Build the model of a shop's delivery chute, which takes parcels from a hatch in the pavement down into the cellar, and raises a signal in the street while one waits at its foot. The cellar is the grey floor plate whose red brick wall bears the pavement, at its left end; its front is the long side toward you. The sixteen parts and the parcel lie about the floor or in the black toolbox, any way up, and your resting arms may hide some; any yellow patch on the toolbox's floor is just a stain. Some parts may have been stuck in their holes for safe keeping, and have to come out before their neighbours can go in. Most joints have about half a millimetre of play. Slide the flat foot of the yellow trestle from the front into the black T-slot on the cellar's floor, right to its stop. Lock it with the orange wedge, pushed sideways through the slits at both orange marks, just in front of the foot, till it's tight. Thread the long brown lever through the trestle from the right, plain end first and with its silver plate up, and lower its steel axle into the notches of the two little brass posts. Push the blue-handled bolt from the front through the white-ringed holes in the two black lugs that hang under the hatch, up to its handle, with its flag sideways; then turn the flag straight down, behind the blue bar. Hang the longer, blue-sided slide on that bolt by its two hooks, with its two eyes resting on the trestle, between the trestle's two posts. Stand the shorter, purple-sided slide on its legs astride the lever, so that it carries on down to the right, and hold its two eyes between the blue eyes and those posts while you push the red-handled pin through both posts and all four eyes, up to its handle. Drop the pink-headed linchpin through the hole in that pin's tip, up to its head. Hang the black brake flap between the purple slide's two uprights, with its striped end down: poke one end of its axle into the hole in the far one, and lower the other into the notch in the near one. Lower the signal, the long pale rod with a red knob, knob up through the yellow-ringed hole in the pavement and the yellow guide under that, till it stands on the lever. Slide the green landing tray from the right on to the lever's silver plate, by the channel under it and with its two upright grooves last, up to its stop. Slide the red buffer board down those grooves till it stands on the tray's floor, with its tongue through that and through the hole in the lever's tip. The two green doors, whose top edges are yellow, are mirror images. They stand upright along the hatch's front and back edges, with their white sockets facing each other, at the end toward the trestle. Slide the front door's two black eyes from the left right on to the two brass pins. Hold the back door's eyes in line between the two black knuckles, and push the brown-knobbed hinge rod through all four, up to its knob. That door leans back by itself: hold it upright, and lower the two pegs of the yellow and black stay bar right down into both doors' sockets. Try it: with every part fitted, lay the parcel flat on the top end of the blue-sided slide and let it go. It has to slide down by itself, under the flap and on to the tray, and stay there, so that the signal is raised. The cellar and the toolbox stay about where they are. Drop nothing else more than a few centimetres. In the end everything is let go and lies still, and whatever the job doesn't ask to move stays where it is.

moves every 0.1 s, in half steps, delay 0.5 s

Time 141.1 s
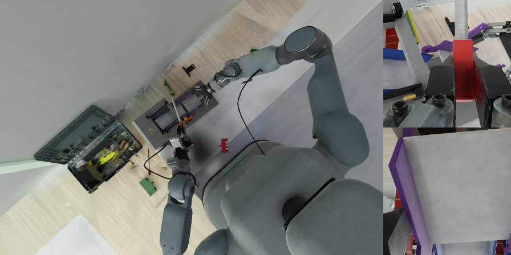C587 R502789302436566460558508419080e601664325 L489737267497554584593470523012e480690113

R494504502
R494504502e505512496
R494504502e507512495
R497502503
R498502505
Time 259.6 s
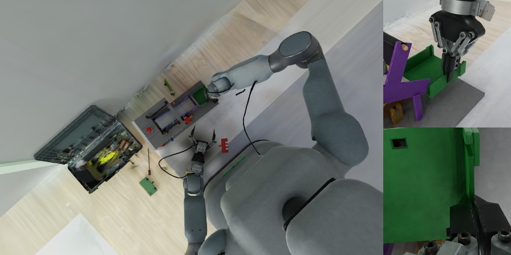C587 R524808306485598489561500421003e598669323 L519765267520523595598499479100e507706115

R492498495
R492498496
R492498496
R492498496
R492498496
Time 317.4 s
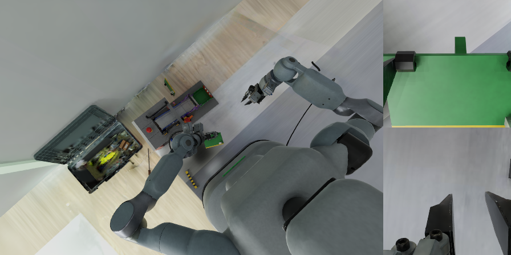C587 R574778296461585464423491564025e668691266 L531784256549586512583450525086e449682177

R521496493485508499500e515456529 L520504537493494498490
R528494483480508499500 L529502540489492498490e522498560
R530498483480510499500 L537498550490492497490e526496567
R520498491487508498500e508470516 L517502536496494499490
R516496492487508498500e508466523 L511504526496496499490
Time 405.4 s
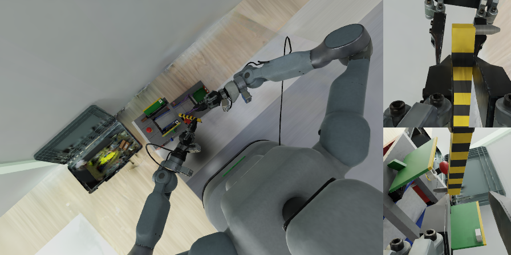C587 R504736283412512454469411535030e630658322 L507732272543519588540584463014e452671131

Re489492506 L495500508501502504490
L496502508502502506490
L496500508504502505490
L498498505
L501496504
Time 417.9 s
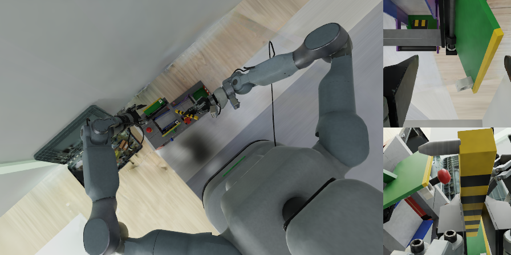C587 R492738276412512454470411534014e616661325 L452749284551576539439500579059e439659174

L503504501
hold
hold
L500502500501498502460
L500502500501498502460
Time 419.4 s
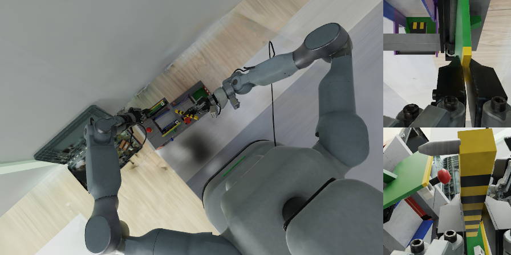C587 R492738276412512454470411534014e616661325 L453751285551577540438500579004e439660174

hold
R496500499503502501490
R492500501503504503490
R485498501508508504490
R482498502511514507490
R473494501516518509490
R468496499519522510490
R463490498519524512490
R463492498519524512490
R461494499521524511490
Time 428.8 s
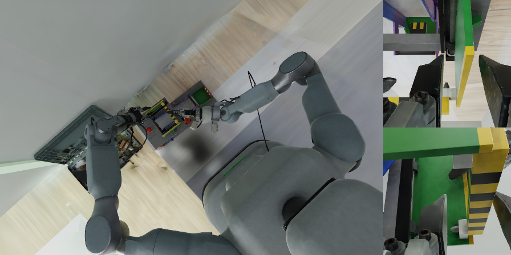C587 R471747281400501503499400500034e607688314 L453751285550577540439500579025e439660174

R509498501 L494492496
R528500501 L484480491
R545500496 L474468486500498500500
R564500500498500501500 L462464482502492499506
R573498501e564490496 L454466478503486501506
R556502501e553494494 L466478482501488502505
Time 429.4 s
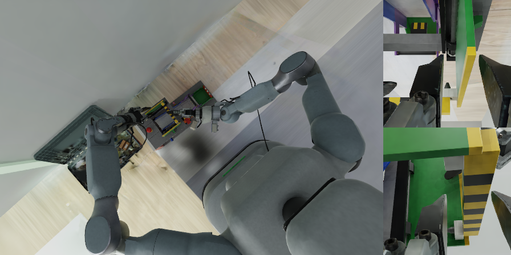C587 R472746281400500503500400500034e609687314 L453751284551577539439500579025e439659173

R553496506 L465482485503486501512
R559484511 L460484483504480499511
R563490516 L453488476503480501508
R561492510 L451498475503474501515
R562490512 L444500474504466499513
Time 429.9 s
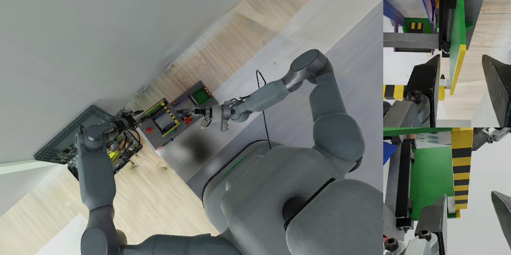C587 R486746282400500503500400500034e619684314 L444745278548577543433500574030e438656166

R543496508e543484491 L459504474502476499509
R527498503e530494489 L460504478500478500513
R520494503 L449502478502470499511
R515498505 L455504476503476501508
R506500500 L460504476503476501507
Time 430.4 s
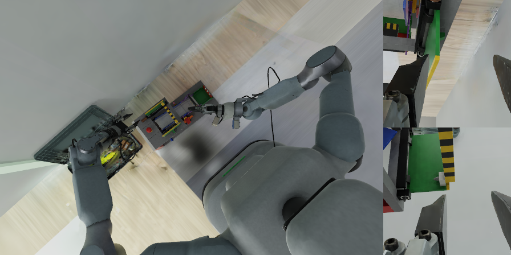C587 R500742286400499503501400500034e630678314 L432743273537575554418499557052e439655156

L449502478504468499506
L460504476500476500500
L467508478499476498500
L462504482502468495500e513510470
L458514473499464492500e514512469
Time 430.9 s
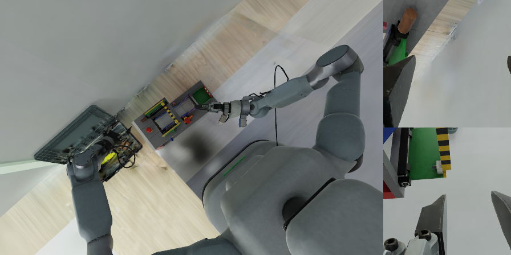C587 R505741287400499503501400500034e636675313 L422744267524574562407499538065e442654145

L471516479498466488500
L486518486496466484500
L490520484495466481500
L495522487497468480500
L491522488497466480500
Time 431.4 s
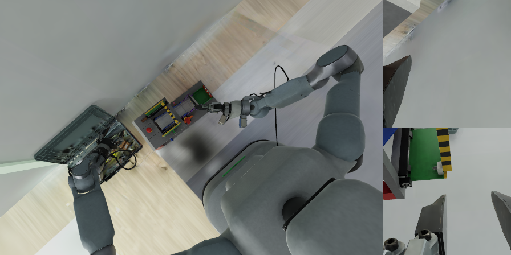C587 R505741287400500503500400500034e636676313 L409747260508574567400504507069e444655138

L493524486495466481500
L493522488495468481500
L495522487495468481500
L493522488495468481500
L496522489495468481500
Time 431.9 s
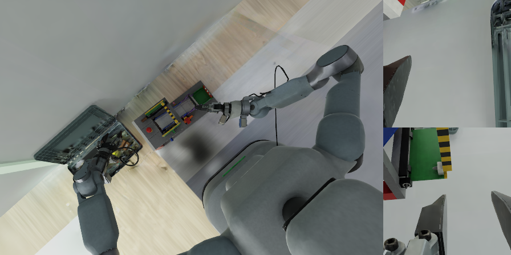C587 R505741287400500503500400500034e636676313 L407752257501575566405520478069e446657135

L494522489498468482500
L494522489497466480500
L494524489495466481500
L492522490495468481500
L491522488495468481500
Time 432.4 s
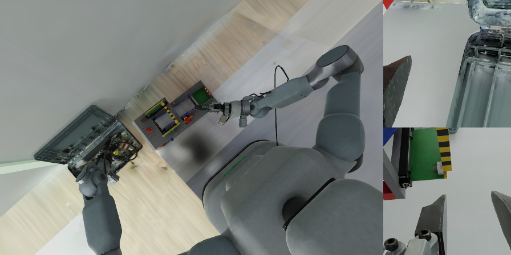C587 R505741287400500503500400500034e636676313 L406757253496579562421535450069e446659134

L490522489496466482500
L490522491496466482500
L493524488495468481500
L489522487495466481500
L489522487495466481500
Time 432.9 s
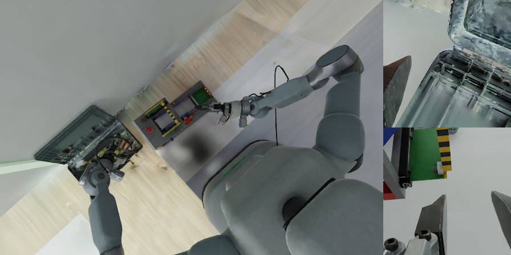C587 R505741287400500503500400500034e636676313 L405763250494582557448546428069e447661135

L490522489497466480500
L489524487495466481500
L488524485495466481500
L491522488495466481500
L489524487495466481500
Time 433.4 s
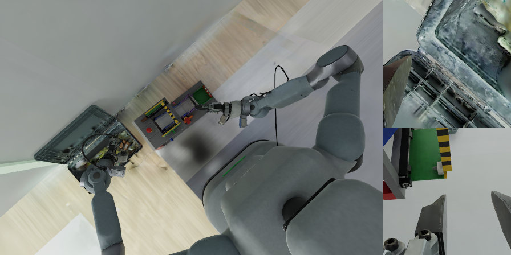C587 R505741287400500503500400500034e636676313 L403769246493586551481549415069e447664136

L490522489495466481500
L488524485495466481500
L491522486496470482500
L491520486495474487500
L492514490496478489500
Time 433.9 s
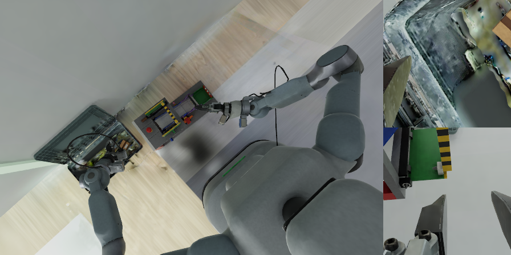C587 R505741287400500503500400500034e636676313 L402775243494589546518546413069e447667139

L497508497499488492500
L495508498500490494500
L496510495497486492500
L495510493497484491500
L496510495498484490500
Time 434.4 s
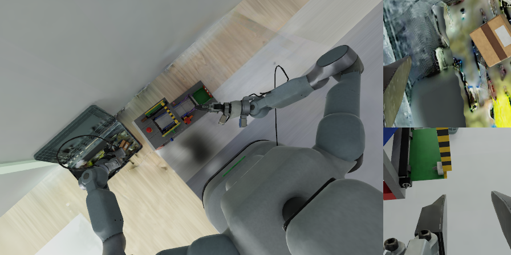C587 R505741287400500503501400500034e636676313 L400780240497591541545538419069e447669141

L494508494498488494500e505516502
L497506497497494499500e504512501
hold
hold
hold
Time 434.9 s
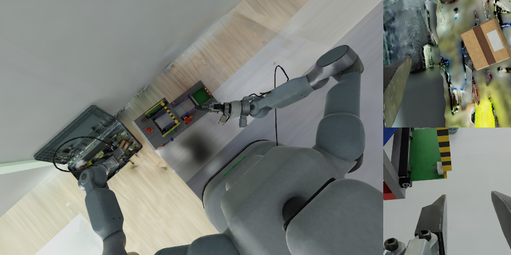C587 R505741287400500503501400500034e636676313 L400782239499592540557534425069e447671143

L499508498498486490500
R498498501 L495516493498472482500
L490522484495466481500
L489524481495466481500
L490524484495466481500
L489524483495466481500
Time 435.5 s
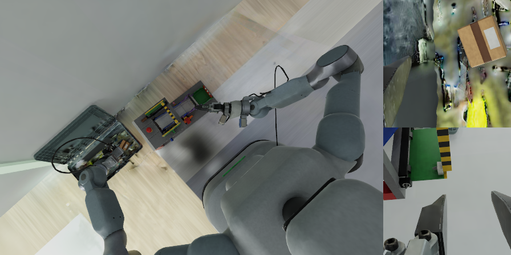C587 R505741287400499503501400500034e636676313 L400783238500592539563530428069e448673144

L491516488498480488500
L491514488497484491500
L497512491498480488500
L495512493498480488500
L495510491497488492500
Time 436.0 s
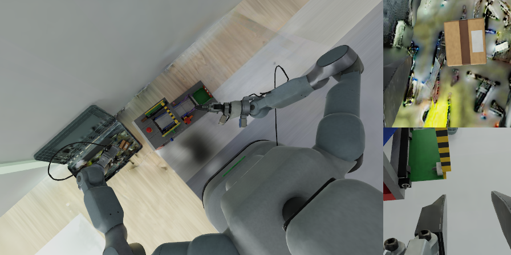C587 R505741287400499503501400500034e636676313 L399789235506593537586514450069e448677148

L495508493497488492500
L494508496499486492500
L494506496499486492500
L496506495498490494500
L496504495499492496500
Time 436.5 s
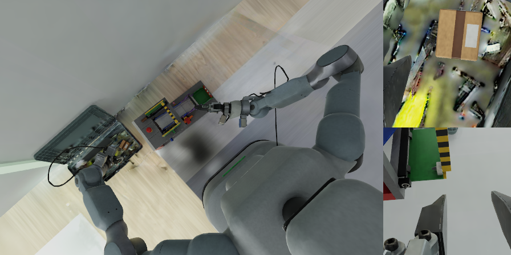C587 R505741287400499503501400500034e636676313 L398792233509593536592506462069e449680151

hold
hold
hold
hold
hold
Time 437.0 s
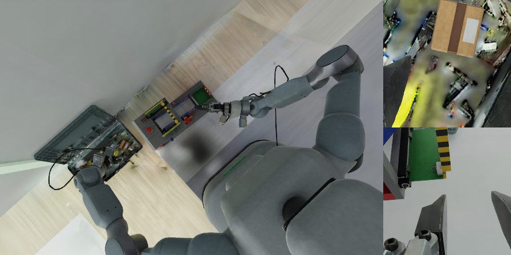C587 R505741287400499503501400500034e636676313 L397794232511593535596500472069e449681153

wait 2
L501510504
L503520508
L504540516497500499500
L504552516
L502536512
L495528504
L494528506
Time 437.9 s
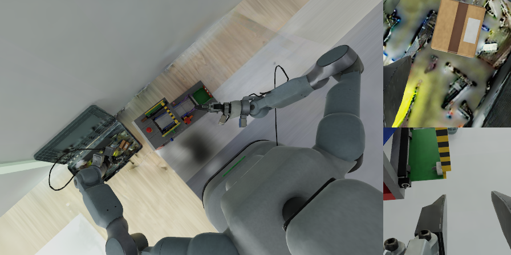C587 R505741287400499503501400500034e636676313 L397795233511593536596499473069e449682155

L500530513
L498524507
L495518504
L495514504
L496510506
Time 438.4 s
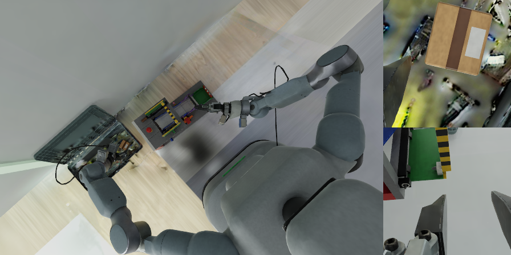C587 R505741287400499503501400500034e636676313 L399806237512593535596498473069e451687164

L495510504
L496510501
L497508503
L497508503
L497504503
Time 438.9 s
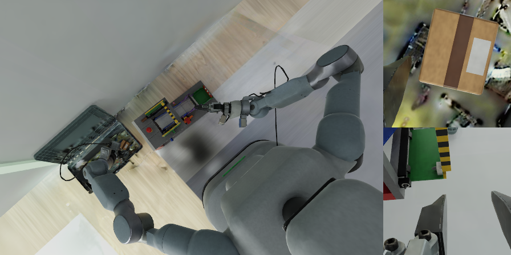C587 R505741287400499503501400500034e636676313 L400810238512593535596498473069e452690169

L496500499
L494498500
L494498500
L496498501
hold
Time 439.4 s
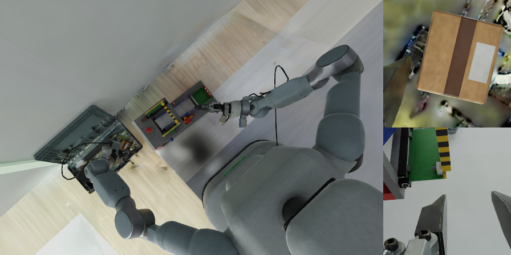C587 R505741287400499503501400500034e636676313 L400812239512593535596498473069e453691172

hold
hold
hold
L497498499500500500460
L497498499500500500460
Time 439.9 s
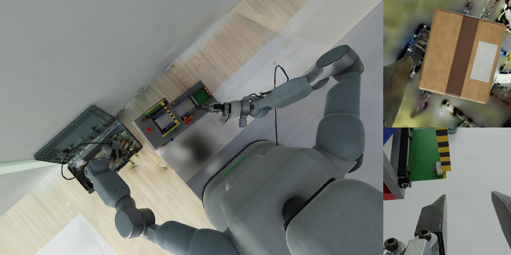C587 R505741287400499503501400500034e636676313 L400812239512593534596498473069e453691172

L497500499500500500460
L497500499500500500460
L500500500500500500460
L500500500500500500460
hold
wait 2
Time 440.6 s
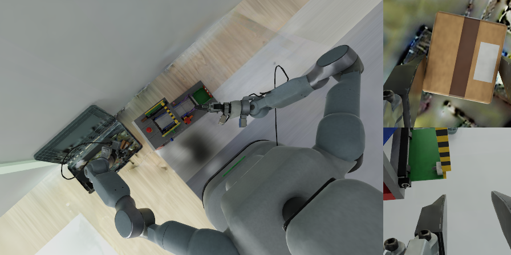C587 R505741287400499503501400500034e636676313 L399812239512593535596498473049e453690172

hold
L499496498
L499492498
L500476500
L503464501
L504440505
L507424508
L513408512497504499490
L520400514496506499490
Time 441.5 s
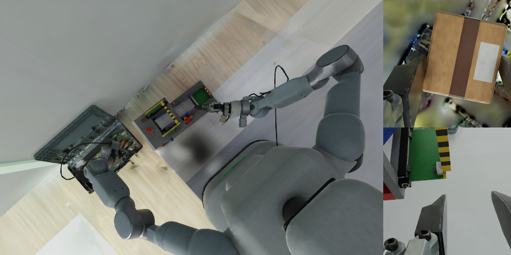C587 R505741287400499503501400500034e636676313 L399810238511593534596498473049e452689169

L531394521493510498490
L540396515486514497490
L552398520482518496490
L556398520478518497490e483464511
L560400519475518496490e481462524
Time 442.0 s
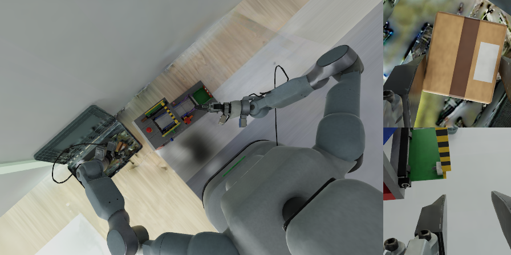C587 R505741287400499503501400500034e636676313 L400792238512594531596497473049e448681158

L564400524477520496490
L562400520477520496490
L562400518475520496490
L561402516473520497490e468368571
L557400511471520498490
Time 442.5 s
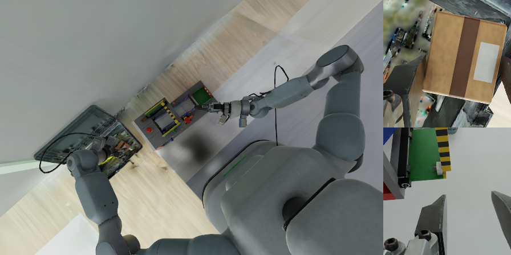C587 R505741287400499503501400500035e636676313 L413768239519598510592486463049e443669157

L546410505474520503490
L546420511479518506490
L553448523490516508490
L548468534498516511490
L530480517498512511490
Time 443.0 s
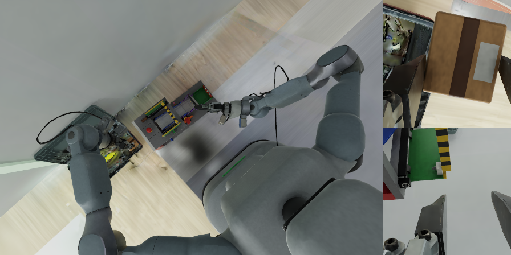C587 R505741287400499503501400500035e636676313 L430744243525596484583471453049e438649171

L532496525504510511490e532424548
L541508538512508515490
L546508539510512516490
L546512539512512515490
L546518545516510514490
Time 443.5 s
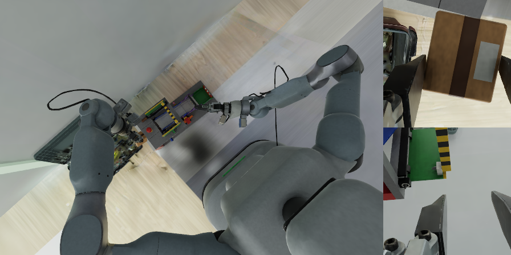C587 R505741287400499503501400500035e636676313 L443731250516595475578472444049e442619189

L547518542516510514490
L547526541514510514490e534474547
L546534539514510514490e534484552
L532528523508508510490
L524538513504506505490
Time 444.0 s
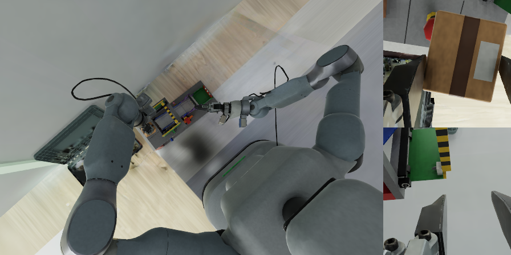C587 R505741287400499503501400500035e636676313 L454735262502599487576490436049e449607200

L521552518506504504490
L520540510e522504539
L511534502e529494540
L494534500
L495538498
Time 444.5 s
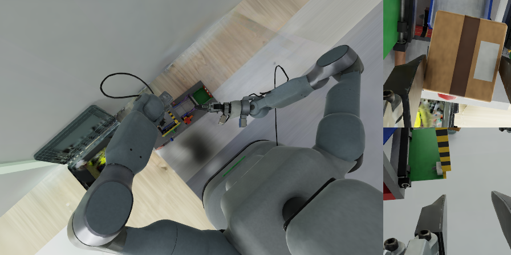C587 R505741287400499503501400500035e636675313 L462742271491600498572505431049e455603210

L503530497
L503522501e517500524
L501520502e520496527
L496516499
L494514500
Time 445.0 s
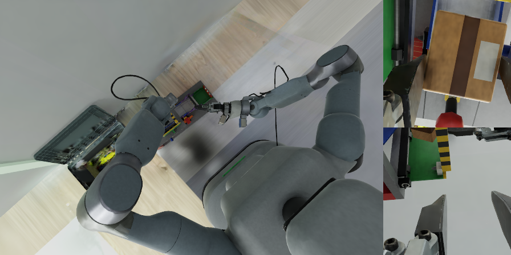C587 R505741287400499503501400500035e636675313 L464752272491600499571506430049e458607217

L500514500
L501510502
L501510502
L501512502e509502512
L502512499e509502512
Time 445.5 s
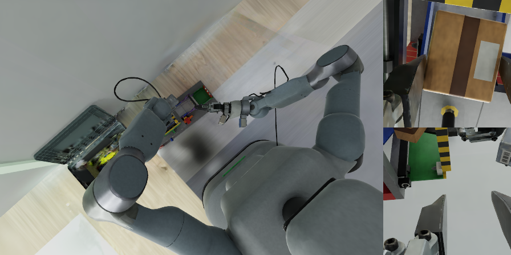C587 R505741287400499503501400500035e636675313 L464757272491600499571506430049e460609220

L500506500
hold
hold
hold
hold
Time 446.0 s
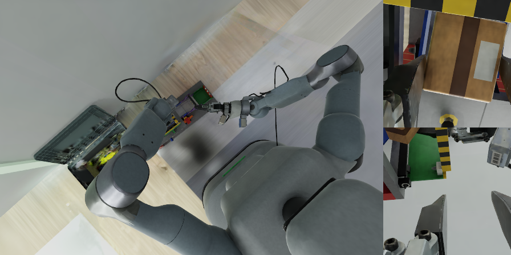C587 R505741287400499503501400500035e636675313 L464759273491600499571506430049e460610222

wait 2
L500506500
L500514500
L499522498501500502490
L499524498
L501522497498498501490
L500516500
L498512501
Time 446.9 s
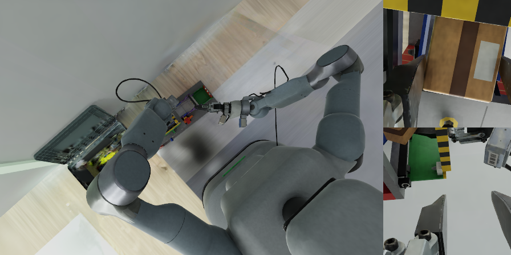C587 R505741287400499503501400500035e636675313 L464761273491600499571506430049e461611223

L497512499
L497512499
L497512499
L498510501
L498510501
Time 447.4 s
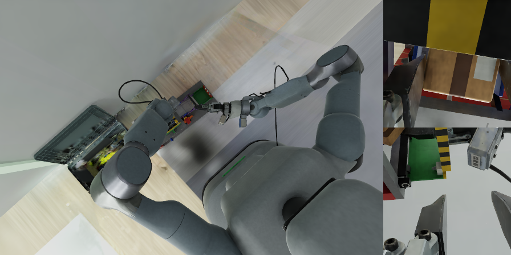C587 R505741287400499503501400500035e636675313 L465765273490600499572506431049e460615224

L498506501
hold
hold
hold
hold
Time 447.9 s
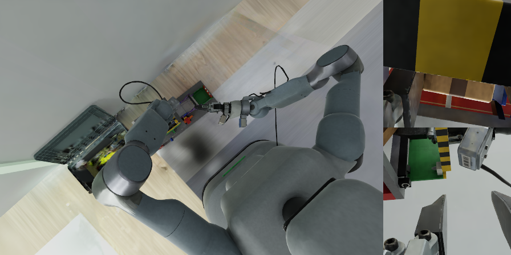C587 R505741287400499503501400500035e636675313 L464768273490600499572506431049e460617225

L500500500501500502514
L500500500501500502511
L503500497498500501510
L504498499
hold
hold
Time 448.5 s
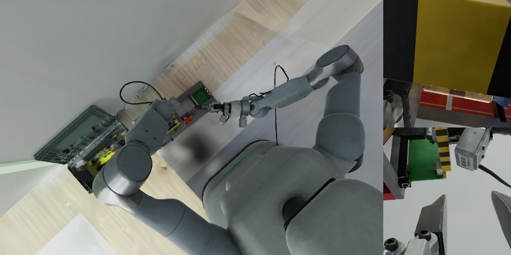C587 R505741287400499503501400500035e636675313 L464768273489599499572507431049e460617225

hold
hold
hold
hold
hold
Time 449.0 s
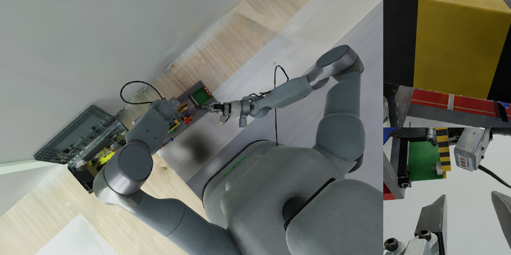C587 R505741287400499503501400500035e636675313 L464768273489599499572507431059e461617226

hold
hold
hold
hold
hold
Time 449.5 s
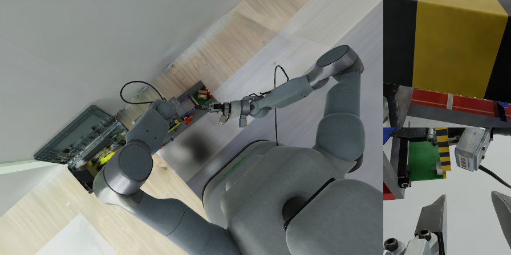C587 R505741287400499503501400500035e636675313 L464768273489599498572507431059e461617226

hold
hold
hold
hold
hold
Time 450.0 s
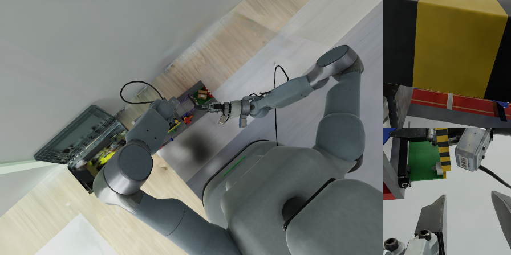C587 R505741287400499503501400500035e636675313 L464768273489599498572507431059e461617226

hold
hold
hold
hold
hold
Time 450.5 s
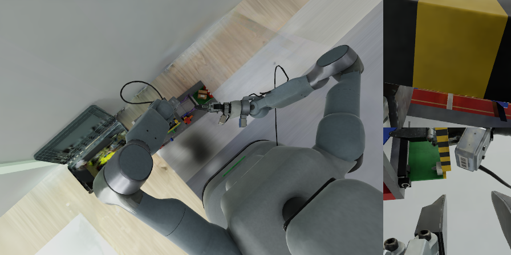C587 R505741287400499503501400500035e636675313 L464768273489599498572507431059e461617226

hold
L500494500
L500486500
L500466500
L499450498
L498428501
L500414500
L497402499
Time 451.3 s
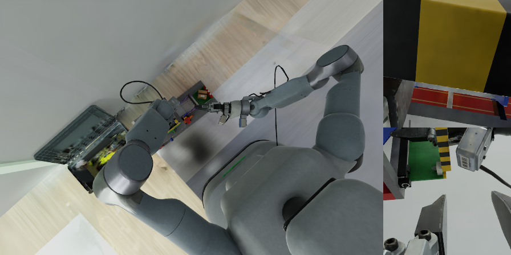C587 R505741287400499503501400500035e636675313 L464767273489599498572507431059e461615225

L496396495
L496406489
L495418485
L495446481
L494464483
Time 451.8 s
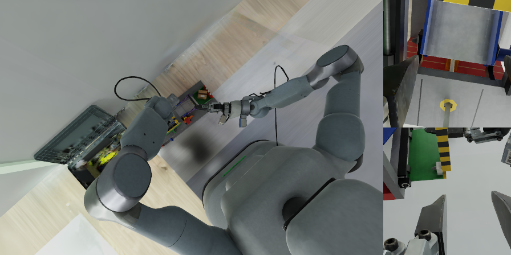C587 R505741287400499503501400500035e636675313 L464749272489599498572506431059e463603219

L495486487e514478493
L496496495e513488502
hold
hold
hold
